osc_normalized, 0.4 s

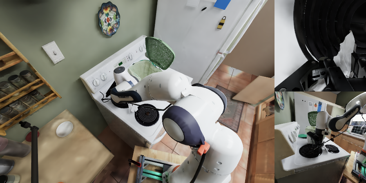R 419 437 29, 4 -3 -100, 98 -20 5, 29. Camera -43 250 799, 59 12 -80, 21 -98 0

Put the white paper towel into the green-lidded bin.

[0.005, 0.000, 0.403, 0.023, 0.008, 0.055, 1.00]
